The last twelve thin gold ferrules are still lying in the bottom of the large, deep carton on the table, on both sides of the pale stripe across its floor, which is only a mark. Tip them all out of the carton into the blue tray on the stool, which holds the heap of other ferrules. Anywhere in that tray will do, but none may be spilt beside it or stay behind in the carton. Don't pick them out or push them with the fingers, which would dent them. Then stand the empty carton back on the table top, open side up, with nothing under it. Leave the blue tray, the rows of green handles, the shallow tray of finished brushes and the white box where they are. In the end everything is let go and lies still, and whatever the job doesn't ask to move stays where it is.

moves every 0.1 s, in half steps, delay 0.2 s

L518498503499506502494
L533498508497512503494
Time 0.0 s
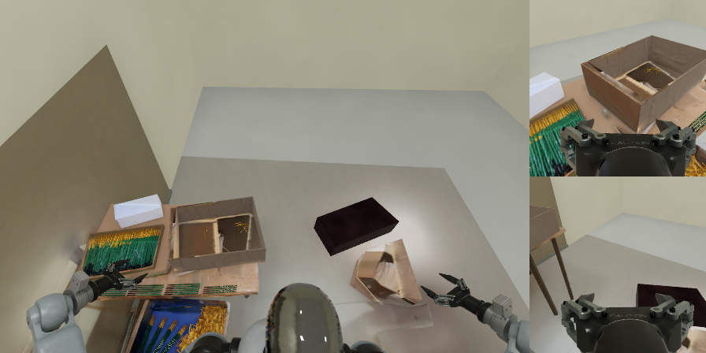C549 R661742334463552577589497545101e634713208 L381742346541559570586501448101e396719222

L570498518493522508491e478448510
L596500522492530512494e469434518
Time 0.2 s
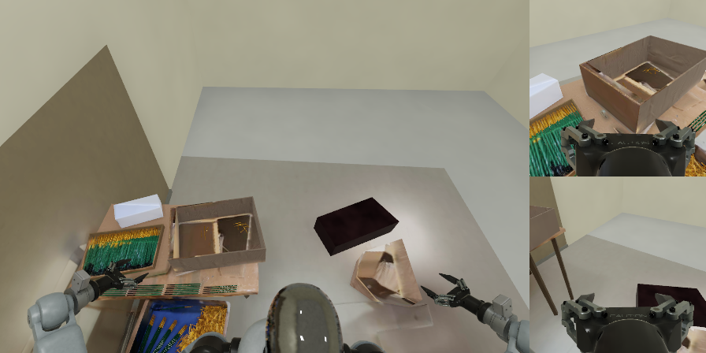C549 R661742334463552577589497545101e634713208 L383741347542559568584502446098e396718222

L610500524491536514491
L609502526491538514494
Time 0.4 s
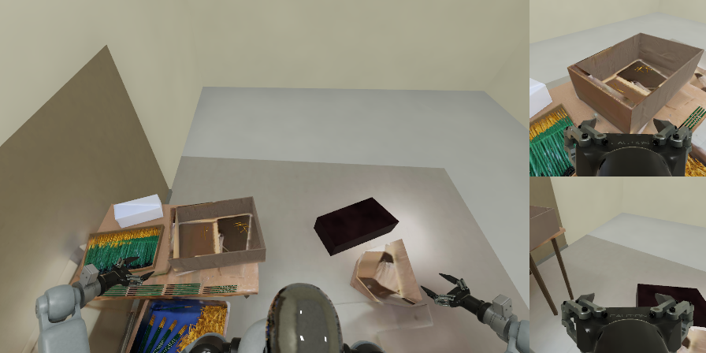C549 R661742334463552577589497545101e634713208 L391742349546563563579503439093e393713224

L612506525491538514491
L612512523489536513494e466448563
